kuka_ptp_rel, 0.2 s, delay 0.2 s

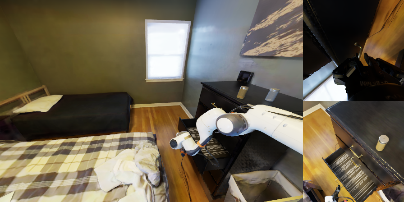R joints 15 88 12 -67 -99 123 82, 654 139 -532, 52 -59 -62, -3 71 -71, 29. Camera -54 572 333, 88 -10 -46, -11 -99 0

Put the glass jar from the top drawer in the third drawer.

PTP_REL {A1 -0.20, A2 -5.48, A3 -0.47, A4 -6.37, A5 0.45, A6 0.55, A7 1.05}
GRIP(69.2)
